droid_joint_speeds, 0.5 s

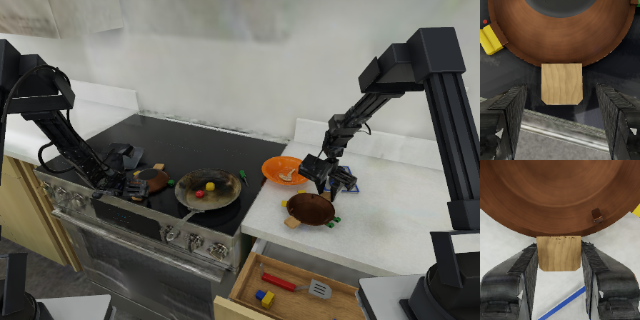R joints 1 44 2 0 42 -127, 457 -298 33, -1 -1 -100, 80 60 -1, 34. L joints 2 47 15 42 -17 -28, 521 285 20, 62 -17 -76, -22 -97 4, 58. Camera -186 16 596, 84 -6 -54, -8 -100 0

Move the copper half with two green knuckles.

[0.01, 0.01, 0.00, -0.01, -0.01, -0.01, 1.00, 0.00, 0.00, 0.00, 0.00, 0.00, 0.00, 0.12]
